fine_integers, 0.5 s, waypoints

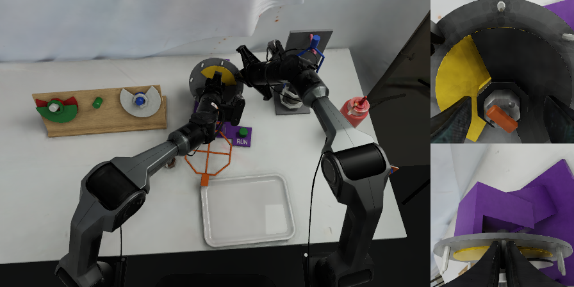R 525 -85 184, 49 51 -70, -49 -50 -71, 5. L 497 -10 148, 84 -12 -53, -49 26 -83, 59. Camera -5 -8 871, 42 0 -91, -2 -100 -1
52548,-8523,18421,-22044,8923,-3699,503,49717,-1025,14763,-13230,18474,-8687,5928

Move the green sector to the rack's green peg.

52420,-8293,18518,-22091,8862,-3583,0,48100,5499,17627,-13183,18362,-8733,5980
